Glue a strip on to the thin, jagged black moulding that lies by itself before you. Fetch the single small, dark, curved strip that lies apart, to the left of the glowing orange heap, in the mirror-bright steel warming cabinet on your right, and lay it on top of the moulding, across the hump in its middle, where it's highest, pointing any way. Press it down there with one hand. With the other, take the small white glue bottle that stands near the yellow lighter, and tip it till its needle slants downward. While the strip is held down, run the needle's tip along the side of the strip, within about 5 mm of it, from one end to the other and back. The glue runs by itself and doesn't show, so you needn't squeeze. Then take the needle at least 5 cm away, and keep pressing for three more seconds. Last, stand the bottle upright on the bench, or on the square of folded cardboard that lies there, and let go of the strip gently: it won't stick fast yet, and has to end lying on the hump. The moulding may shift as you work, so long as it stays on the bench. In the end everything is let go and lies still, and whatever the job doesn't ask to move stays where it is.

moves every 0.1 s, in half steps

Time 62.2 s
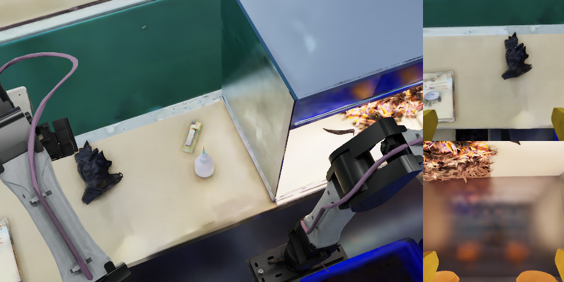C559 R601710387470554578407502463094 L422689361482587545593500537094

R501504503505492489500 L498502504500504500500
R503508503508482475500 L500504506500508500500
R502516510516466457500 L497512512500514500495
R504524512520454441500 L495518517499520497495
R503536519528440429495 L490530524499528497490
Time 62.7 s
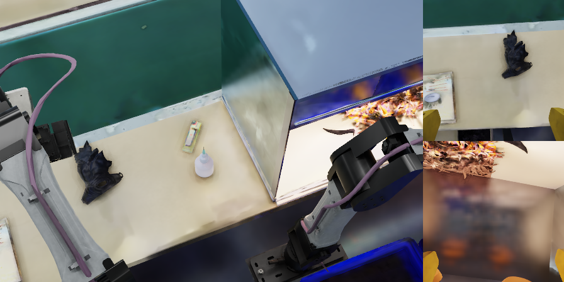C559 R601712388469555577416522450094 L421690361484588545594500533088

R501544522531432420495 L488534530500534496493
R499546523536428415494 L484542532502540496488
R498546525537426411500 L483544536504544495491
R498544525539424412495 L482550538507546494486
R501546524541424413500 L482552538509548495490
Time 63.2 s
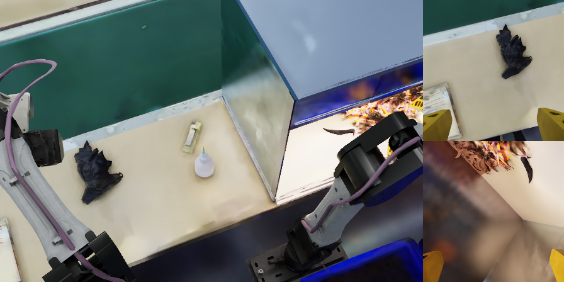C559 R600720392462557573464564432085 L417700366497590544599496513068

R499548523543424414495 L481554535511550494486
R495548522542424416500 L480552533514550493491
R494546524544422415495 L481552531518550494486
R494546526546422415500 L481554529520550493490
R494548526547420418495 L483554525525548493486
